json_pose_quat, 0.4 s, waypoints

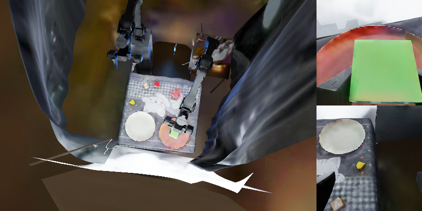R 355 -251 281, 75 0 -66, -1 -100 -1, 85. L 647 100 64, 72 -16 -67, -23 -97 0, 44. Camera 747 9 1439, -18 -3 -98, -17 99 0
{"right": {"position": [0.355, -0.251, 0.281], "rotation": [0.002, -0.910, 0.008, -0.414], "gripper": 0.085}, "left": {"position": [0.647, 0.100, 0.064], "rotation": [0.044, 0.908, -0.104, 0.403], "gripper": 0.044}}

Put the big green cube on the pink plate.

{"left": {"position": [0.648, 0.101, 0.053], "rotation": [0.044, 0.907, -0.104, 0.405], "gripper": 0.028}}
